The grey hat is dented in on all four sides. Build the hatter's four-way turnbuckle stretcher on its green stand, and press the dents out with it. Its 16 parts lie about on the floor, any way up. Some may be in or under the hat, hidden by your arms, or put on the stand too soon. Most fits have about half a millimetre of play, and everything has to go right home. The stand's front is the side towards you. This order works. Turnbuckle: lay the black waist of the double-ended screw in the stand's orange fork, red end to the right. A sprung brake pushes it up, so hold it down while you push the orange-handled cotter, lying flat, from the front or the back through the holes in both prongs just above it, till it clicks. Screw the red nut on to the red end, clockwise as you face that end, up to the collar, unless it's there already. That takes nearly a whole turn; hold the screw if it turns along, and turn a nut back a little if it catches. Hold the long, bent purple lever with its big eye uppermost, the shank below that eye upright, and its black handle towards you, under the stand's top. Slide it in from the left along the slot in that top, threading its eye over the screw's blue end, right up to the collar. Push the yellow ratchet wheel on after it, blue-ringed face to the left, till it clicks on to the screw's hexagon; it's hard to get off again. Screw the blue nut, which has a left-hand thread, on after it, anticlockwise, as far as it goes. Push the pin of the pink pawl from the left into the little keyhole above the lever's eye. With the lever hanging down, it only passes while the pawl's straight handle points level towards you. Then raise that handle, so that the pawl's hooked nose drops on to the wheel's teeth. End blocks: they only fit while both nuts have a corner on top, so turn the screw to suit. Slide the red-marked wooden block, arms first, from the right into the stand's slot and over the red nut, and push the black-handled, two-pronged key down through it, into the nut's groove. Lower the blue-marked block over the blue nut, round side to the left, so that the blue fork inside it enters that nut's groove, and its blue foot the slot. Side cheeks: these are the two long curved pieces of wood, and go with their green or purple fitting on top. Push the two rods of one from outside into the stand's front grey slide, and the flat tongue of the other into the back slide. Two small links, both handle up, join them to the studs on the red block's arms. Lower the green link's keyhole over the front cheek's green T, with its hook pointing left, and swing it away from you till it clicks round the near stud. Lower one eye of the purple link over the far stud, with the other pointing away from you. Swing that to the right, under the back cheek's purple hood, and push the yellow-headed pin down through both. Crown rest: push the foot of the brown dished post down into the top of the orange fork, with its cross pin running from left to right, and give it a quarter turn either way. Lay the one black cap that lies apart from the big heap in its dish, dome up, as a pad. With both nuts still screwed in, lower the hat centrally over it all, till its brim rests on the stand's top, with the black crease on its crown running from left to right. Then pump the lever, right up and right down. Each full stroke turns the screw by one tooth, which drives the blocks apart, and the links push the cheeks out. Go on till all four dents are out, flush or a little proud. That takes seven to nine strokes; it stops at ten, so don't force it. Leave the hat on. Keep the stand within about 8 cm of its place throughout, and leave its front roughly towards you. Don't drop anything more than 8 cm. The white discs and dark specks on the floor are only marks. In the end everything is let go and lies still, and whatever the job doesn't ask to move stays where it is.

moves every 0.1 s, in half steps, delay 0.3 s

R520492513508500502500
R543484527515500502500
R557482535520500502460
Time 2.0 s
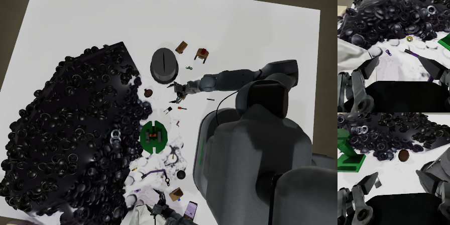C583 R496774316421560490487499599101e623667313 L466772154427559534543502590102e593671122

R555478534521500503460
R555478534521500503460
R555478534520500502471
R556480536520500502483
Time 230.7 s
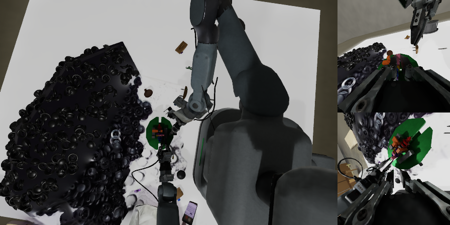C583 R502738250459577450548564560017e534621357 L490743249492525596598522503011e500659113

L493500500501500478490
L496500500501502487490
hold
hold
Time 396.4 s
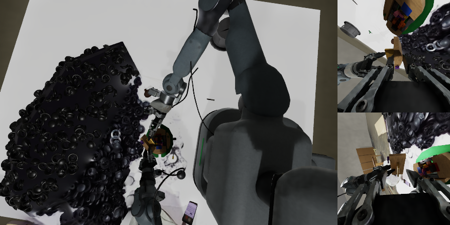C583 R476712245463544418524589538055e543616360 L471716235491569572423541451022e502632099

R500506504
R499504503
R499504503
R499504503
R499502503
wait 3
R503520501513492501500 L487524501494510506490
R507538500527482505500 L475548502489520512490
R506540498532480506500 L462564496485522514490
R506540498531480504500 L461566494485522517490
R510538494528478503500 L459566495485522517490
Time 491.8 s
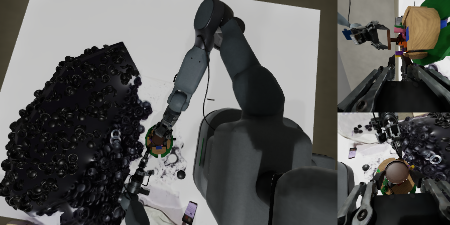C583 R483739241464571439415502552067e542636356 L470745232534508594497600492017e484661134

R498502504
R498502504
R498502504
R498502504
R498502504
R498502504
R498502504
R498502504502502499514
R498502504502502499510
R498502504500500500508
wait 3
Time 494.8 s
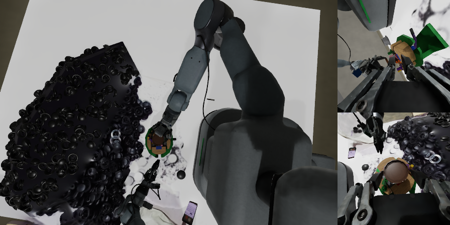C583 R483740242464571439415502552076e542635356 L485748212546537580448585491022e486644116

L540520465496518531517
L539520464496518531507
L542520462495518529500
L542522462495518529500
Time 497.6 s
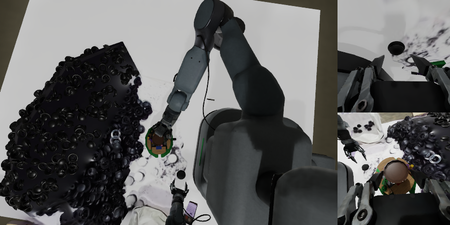C583 R483740242464571439415502552076e542635356 L519786174515587546405500532075e496636105

hold
hold
L503516508500500500489
L506530513500500500489
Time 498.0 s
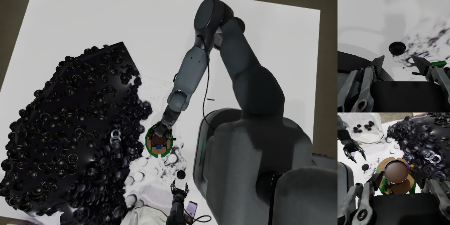C583 R483740242464571439415502552076e542635356 L519786174515588546405500532075e493636106

L505522508500500500492
L503518505e469514536
L503520508e461516546
L506520506
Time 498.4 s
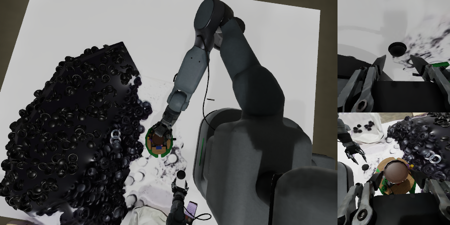C583 R483740242464571439415502552076e542635356 L520789175515587546405500532065e492639109

L503514498
L504510502
L502512506e479510530
L501512509e476512537
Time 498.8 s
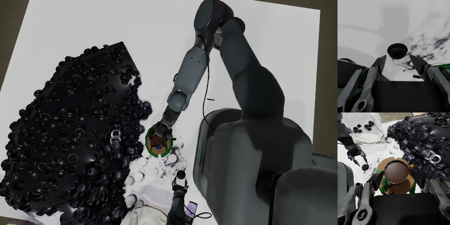C583 R483740242464571439415502552076e542635356 L520792177515587546405499532065e487642115

L503508501
L502508499
L502512503
L502508503499500498460e488508519
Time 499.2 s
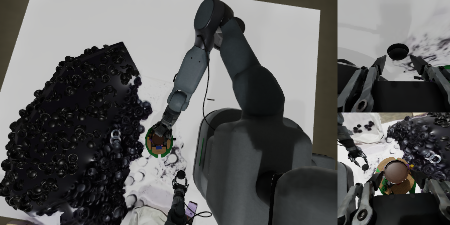C583 R483740242464571439415502552076e542635356 L520794178515587546405499532065e484644120

L499502503500500500460e489502516
L499500498500500500460
L503500498500500500460
L502500499500500500460
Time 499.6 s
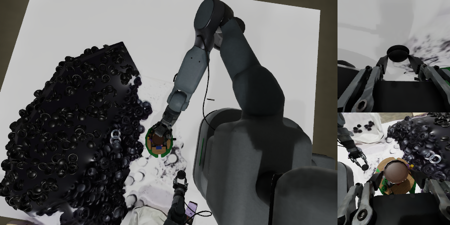C583 R483740242464571439415502552076e542635356 L521796179515588546405500532054e483646122

hold
hold
hold
hold
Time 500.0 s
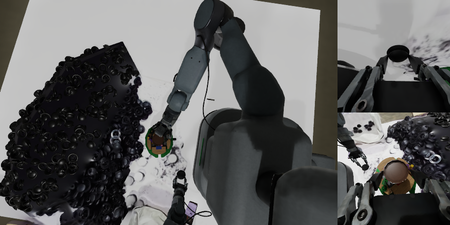C583 R483740242464571439415502552076e542635357 L521796179515588546405500531054e482645122

R502498503 L500470500
R503494505 L501440502
R502494503 L500450507
R502496503 L496454524e481462507
R503496505 L486446530500502500490e474454514
R503494505 L481434541
R502496503 L491458527
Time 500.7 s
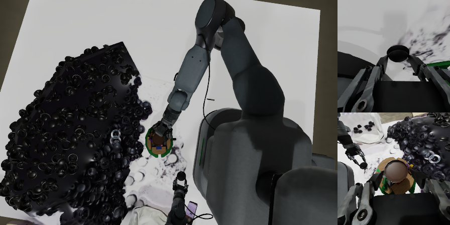C583 R483739243464571439415502552076e543635357 L520788179515588546405500531054e481638119

R503496505 L492458529502502499490
R504496507 L486448530
R504494507 L476436544503502501490
R504496502 L488460529e487466513
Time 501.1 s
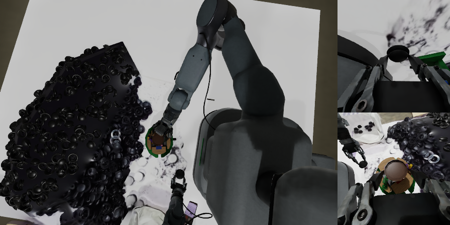C583 R484738244464571439415502552076e544634358 L517778184516588545406500533054e478630121

R505496504 L488462529e486468516
R504496507 L485452536499504498490
R505494508 L478440547
R503496505 L485460533
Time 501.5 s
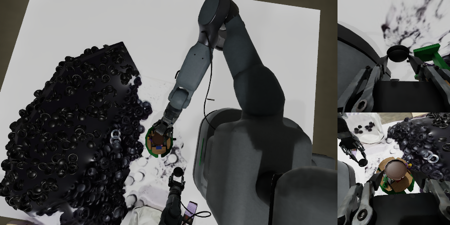C583 R484737245464571439415502552076e545633358 L514769190516588546406500534054e476622122

R505498504500502500500 L485464533
R507498507 L479458542502502499490
R507498507498502501500 L476458548
R507502507497502502500 L477460546503504501490
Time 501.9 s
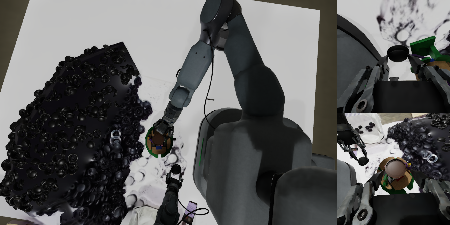C583 R485735246464571439415502553076e547631359 L510760196517588545406500535054e474614124

R509506506497504502500 L478454547
R508508509 L477460543
R507508507499504503500 L479460542501504502490
R505508508498504504500 L478456547
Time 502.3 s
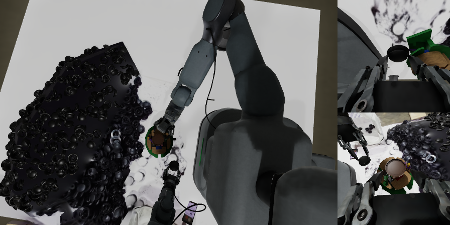C583 R486735247462569438416501554076e549631359 L506752204519587545407501537054e473609126

R509510506 L477460546
R505512508498504501500 L479462542503504501490
R504510507497504502500 L477456546
R508512509498504501500 L476462541501504502490
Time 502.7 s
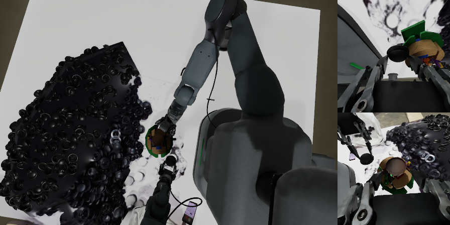C583 R487735248459567438417501556076e551631360 L501744213519587545408500538054e472603130

R504512510498504504500 L479462542
R505512508498504504500 L476456548502504499490e498482511
R506512510 L478464540e499488506
R505510508498504501500 L472474542
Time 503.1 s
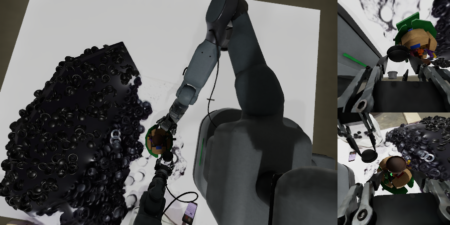C583 R488736248456564437418500557076e552631360 L497737220520587545408500540054e471598133

R505512508495506503500 L472472549500502500490
R509516511497506502500 L462470560502506503490
R507516512498504501500 L460476556
R503510508 L474486538
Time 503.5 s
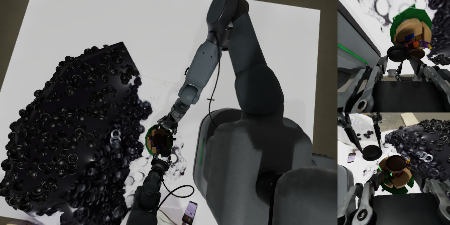C583 R489737249453561437420500559076e553632360 L493731228522587545409501542054e470595136

R503510508498504501500 L478490533
R503508505 L480494532500502500490
R506510506 L478494536
R502506503501502502500 L482496528
